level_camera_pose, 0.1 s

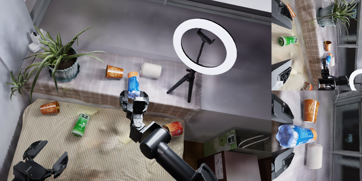R 126 920 474, -2 34 94, 100 0 2, 66. L -186 877 184, 42 38 83, 89 0 -45, 82. Camera 1144, 13 88 46, 99 -15 0
R532730368498534594600500502066 L454719296542538583589500455082

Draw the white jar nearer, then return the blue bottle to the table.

R532729369499534594600500502060
